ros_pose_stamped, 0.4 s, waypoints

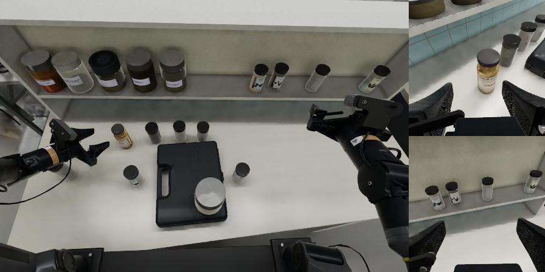R 301 -368 306, 89 -20 -40, -22 -97 -2, 99. L 365 291 107, 67 -55 -50, -65 -76 -3, 70. Camera 14 -21 694, 51 -5 -86, -5 -100 3
right_pose: {position: {x: 0.3008, y: -0.3683, z: 0.3061}, orientation: {x: 0.831, y: -0.099, z: 0.544, w: 0.054}}
right_gripper: {position: 0.0988}
left_pose: {position: {x: 0.3653, y: 0.2912, z: 0.1069}, orientation: {x: 0.808, y: -0.308, z: 0.475, w: 0.160}}
left_gripper: {position: 0.0696}

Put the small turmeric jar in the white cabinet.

right_pose: {position: {x: 0.3008, y: -0.3682, z: 0.3059}, orientation: {x: 0.831, y: -0.099, z: 0.544, w: 0.054}}
right_gripper: {position: 0.0995}
left_pose: {position: {x: 0.3620, y: 0.2743, z: 0.0968}, orientation: {x: 0.792, y: -0.332, z: 0.473, w: 0.196}}
left_gripper: {position: 0.0699}
